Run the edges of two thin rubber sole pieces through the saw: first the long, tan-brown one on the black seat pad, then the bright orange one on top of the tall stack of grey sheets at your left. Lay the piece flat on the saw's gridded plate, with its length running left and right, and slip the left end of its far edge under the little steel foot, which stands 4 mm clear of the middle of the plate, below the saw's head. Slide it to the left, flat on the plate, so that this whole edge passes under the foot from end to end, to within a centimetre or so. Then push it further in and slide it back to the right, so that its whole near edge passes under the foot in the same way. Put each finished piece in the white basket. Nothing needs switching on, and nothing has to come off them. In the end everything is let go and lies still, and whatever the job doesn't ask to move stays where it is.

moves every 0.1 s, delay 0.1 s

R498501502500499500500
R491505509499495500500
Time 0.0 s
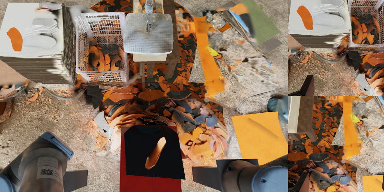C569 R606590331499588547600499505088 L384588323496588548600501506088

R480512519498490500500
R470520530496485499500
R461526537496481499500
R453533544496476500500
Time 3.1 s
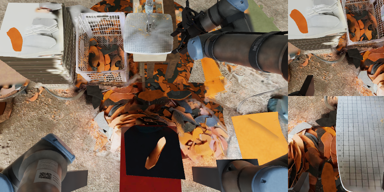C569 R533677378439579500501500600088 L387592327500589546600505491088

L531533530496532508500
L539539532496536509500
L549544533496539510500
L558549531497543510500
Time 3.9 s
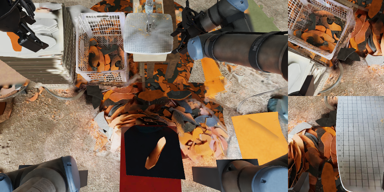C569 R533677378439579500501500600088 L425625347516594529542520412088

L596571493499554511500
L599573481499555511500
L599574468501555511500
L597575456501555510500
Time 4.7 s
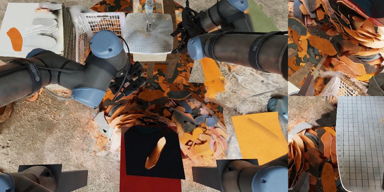C569 R533677378439579500501500600088 L493677323514599506417515447088

L553563420501548507500
L543558420501545507500
L532553423501542506500
L523546429501537505500
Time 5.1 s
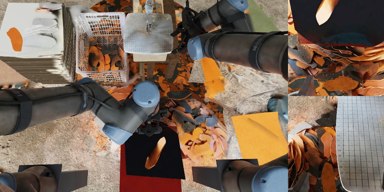C569 R533677378439579500501500600088 L511700294507600501400507504088

L516540436500533504500
L510533445500528504500
L506527456500522503500
L503520468500516502500
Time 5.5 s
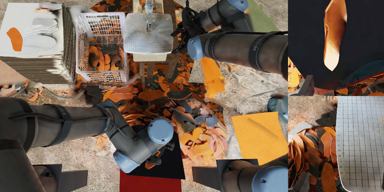C569 R533677378439579500501500600088 L517714271501600500410501543088

L501512481500510501500
L500505491500505501500
L500501498
hold
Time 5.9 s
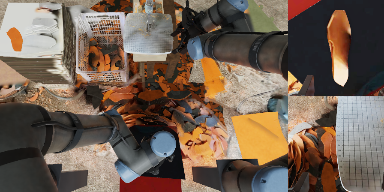C569 R533677378439579500501500600088 L518718265500600500416500554088

hold
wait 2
L503509501
L508530504
L512557506500499500500
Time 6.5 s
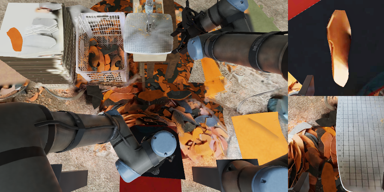C569 R533677378439579500501500600088 L518720265500600500416500554088

L512575505
L508575502
L503555500
L501527499
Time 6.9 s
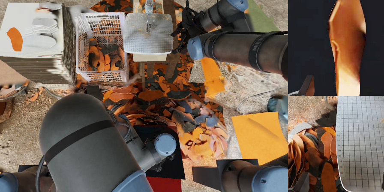C569 R533677378439579500501500600088 L522744266499600500415500553088

L500507499
hold
hold
hold
L500503500500500500476
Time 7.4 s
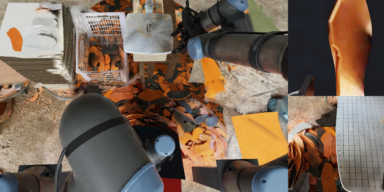C569 R533677378439579500501500600088 L522749266499600500415500553088

L499506501500500500476
L499506501500500500478
L500506501
L501506501
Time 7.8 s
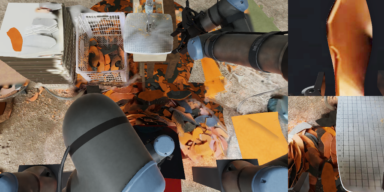C569 R533677378439579500501500600088 L522750266499600500415500553064

L501507501
L500505500
L500504500
L500504500
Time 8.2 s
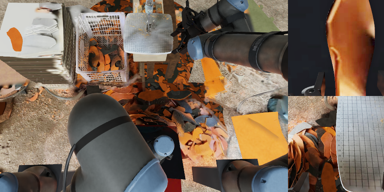C569 R533677378439579500501500600088 L522752266499600500415500553064

L500503500
hold
L501500501500500499478
L501500501500500499478
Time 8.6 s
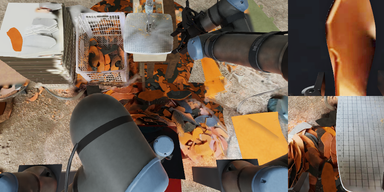C569 R533677378439579500501500600088 L522753266499600500415500553063

L500500500500500500480
L499500500500500500494
L499500500500500500494
L500500500500500500494
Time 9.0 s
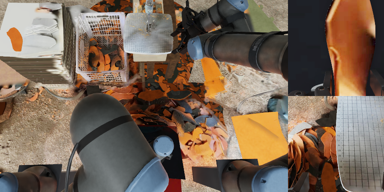C569 R533677378439579500501500600088 L522753266500600500415500553048

hold
hold
hold
hold
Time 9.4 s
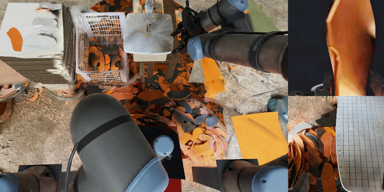C569 R533677378439579500501500600088 L522753266500600500415500553048

L501497500
L500495500
L500490500
L500486500
L501489500
L500495500
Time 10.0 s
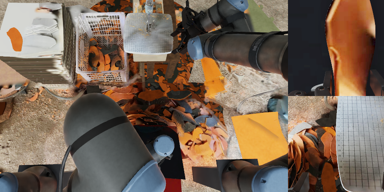C569 R533677378439579500501500600088 L522750266500600500415500553048

hold
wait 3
L501499503500499500490
L503496511500495500490
L507492523500488500490
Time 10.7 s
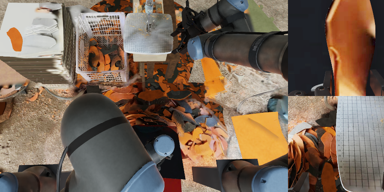C569 R533677378439579500501500600088 L522749267500600500415500553048

L510487536500481500490
L512482548501475500490
L511477558501470500490
L509471567500466500490
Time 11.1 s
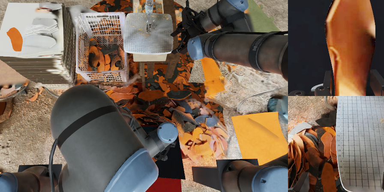C569 R533677378439579500501500600088 L525746277499600500406500535048

L505466574500463499490
L502460581500460499490
L496455584500458500490
L490450586500456500490
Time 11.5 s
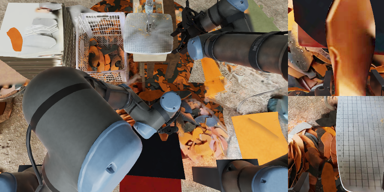C569 R533677378439579500501500600088 L527732307500600500402500482048

L483446585500455500490
L476443584501455500490
L470441580500456500490
L466441574500458500490
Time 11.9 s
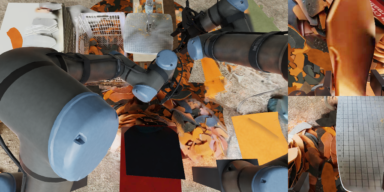C569 R533677378439579500501500600088 L520713338499600500427499432048

L464441567500460500490
L463444559501463500490
L463448550501467500490
L465455541500472499490
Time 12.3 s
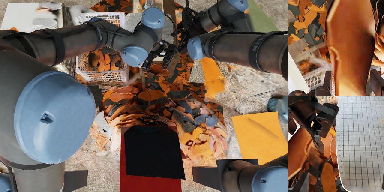C569 R533677378439579500501500600088 L507692362499600500469499405048

L470462532500477499490
L478471523500483500490
L487481513500490500490
L494491506500496500490
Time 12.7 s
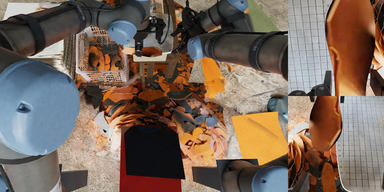C569 R533677378439579500501500600088 L498680373500600499495499400048

L498497502
hold
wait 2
L500501506
L500503511
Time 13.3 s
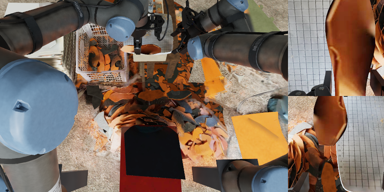C569 R533677378439579500501500600088 L497678374500600500498500400048

L500506514
L500507514
L500508514
L499508514
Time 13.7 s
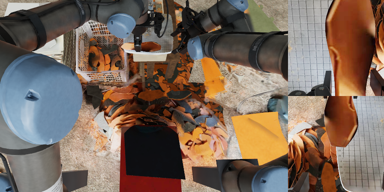C569 R533677378439579500501500600088 L497680379500600500498500400048

L499509513
L500509513500501500490
L500510512
L500511512
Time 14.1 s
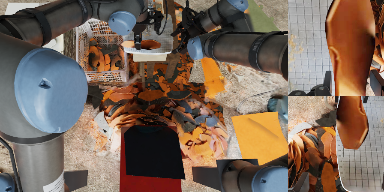C569 R533677378439579500501500600088 L497683384500600500497500400048

R495502500 L499512510
R489504501 L500514508
R490503501 L500510504
R490503502 L500507502
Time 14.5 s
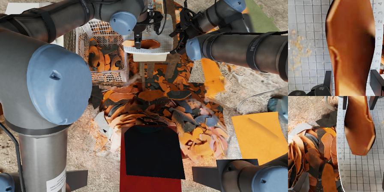C569 R532678378439579500501501600088 L497686387500600500497500400048

R489504502 L500505500
R490504503 L500504500
R490503503 L500503499500501500516
R489504504500499500500 L500502499500501500516
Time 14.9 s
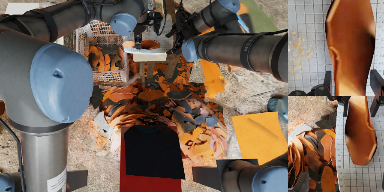C569 R528679379439579500501501600088 L497688388500600500497500400048

R490503503 L500502499500500500516
R491504503 L500498500500500500505
R489504503 L500496499
R490504503 L500496499
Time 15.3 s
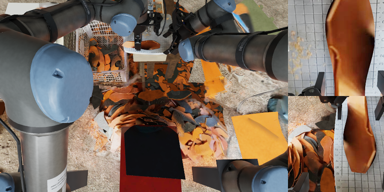C569 R524681380439579499500501600088 L497688387500600500496500400064

R491504504 L502495500500500493500
R490505504 L505496500499500487500
R491504504 L504497500499500488500
R491504503 L501497500500500488500
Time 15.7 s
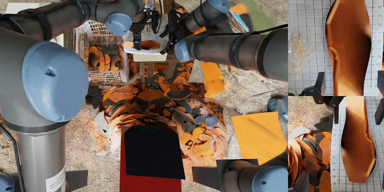C569 R520683381439579499500501600088 L498687387510600499496500400064

R492503504 L497496500500500487500
R490504504 L496494500500500485500
R492503504 L498494500500500487500
R492504503 L498494500500500488500
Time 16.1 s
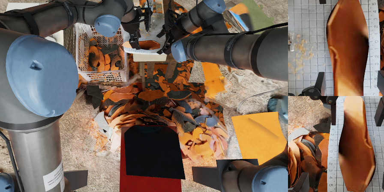C569 R517684382439579499500501600088 L497686387526597499496500400064

R492504504 L498494500500500489500
R493503503 L498495500500500490500
R494502503 L498496500500500492500
R495502503 L498496500500500492500
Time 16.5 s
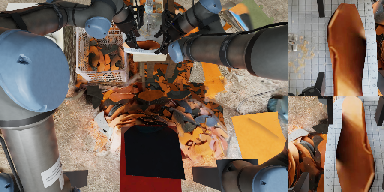C569 R515685383439579499500501600088 L496684387538592498497500400064

R495503503 L498495500500500493500
R495502503 L498495500500500493500
R495502502 L499496500500500494500
R496501503 L499497500500501495500
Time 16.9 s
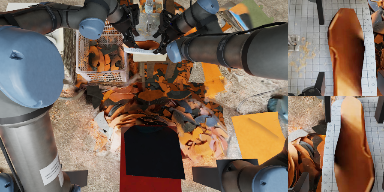C569 R513686384439579499500501600088 L496683387547588498497500400064

R497502502 L499497500500501496500
R498501502 L499497500500500497500
R497501501 L499497500500500497500
R497501502 L499497500
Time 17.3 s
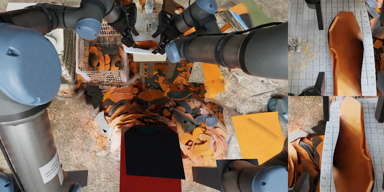C569 R512687384439579499500501600088 L496682387551586498496499400064

R497501502 L499497500500500497500
R498501502 L500498500
R498501502 L500498500500500497500
R498501502 L499498500501500497500
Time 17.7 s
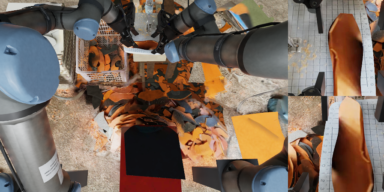C569 R511687384439579499500501600088 L495681387553584498497499400064

R497501502 L499498500500500497500
R497501502 L499498500500500497500
R497501502 L500497500
R498501502 L499498500500500497500
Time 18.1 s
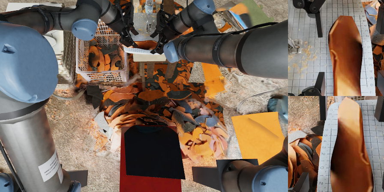C569 R510688385439579499500501600088 L495680387556583498497499400064

R498501502 L499498500
R499501501
hold
hold
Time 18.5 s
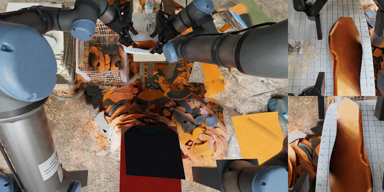C569 R510688385439579500500501600088 L495680387558581498497499400064

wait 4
R500500501500499500488
R500501502500499500488
R500501503500500501488
R500500503
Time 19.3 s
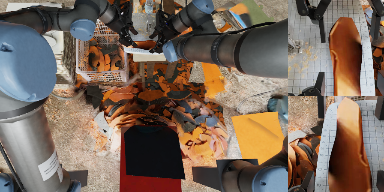C569 R509688386439579499499501600076 L495680387558581498497499400064

R500500504
R500500503
R500500503
R500499502500500500472
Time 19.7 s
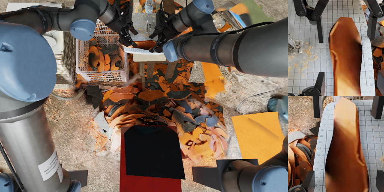C569 R509689387438579500500501600075 L495680387558581498497499400064

R500500501500500500472
R501500501500500500472
R501500501501500500486
R501499500500500500493
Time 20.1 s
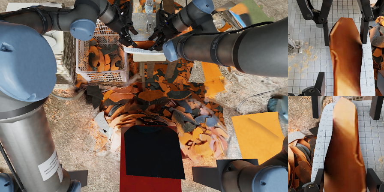C569 R509688387438579500500500600054 L495680387558581498497499400064

R501499500500500500493
R501499500500500499493
hold
hold
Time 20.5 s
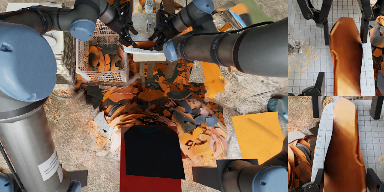C569 R510688387438579500500500600054 L495680387558581498497499400064

hold
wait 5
R502497500 L501500501
R505495501 L502500503
R509496501 L502501504500500499500
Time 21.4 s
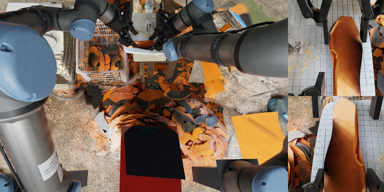C569 R510688387439579500500500600054 L495680387558581498497499400064

R510499501 L503502504
R513500500 L503502504
R515500501 L502501505
R512500501 L502502503
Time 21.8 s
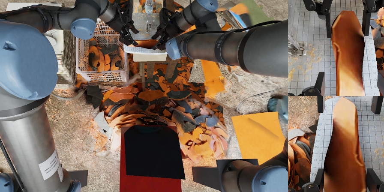C569 R514687387439579500500500600054 L496680389559581498497500400064

R511500501 L502502503500500500506
R513500501 L503503504500500499506
R511500501 L502502503500500499505
R511500501 L503502504
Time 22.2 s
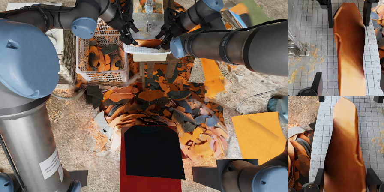C569 R518687388439579500500500600054 L496680390559580498497500400070

R512500501 L502502505
R511500501 L502503504
R511500502 L502503503
R513500502 L503503504
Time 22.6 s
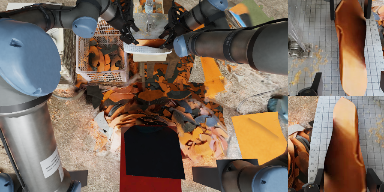C569 R522687388439579500500500600054 L497680392560580498497500400070

R512500502 L503503504
R511500502 L503503504500500500506
R512500502 L503504504500500500506
R511499502 L503503504500500500505
